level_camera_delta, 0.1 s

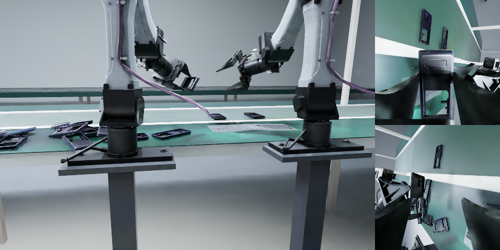R 141 16 982, -78 26 57, 46 86 24, 81. L -13 26 956, 42 38 82, 45 -88 18, 54. Camera 192, 0 20 98, 100 0 0

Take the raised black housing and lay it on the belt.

R453504461479493538501 L525494509508520460459
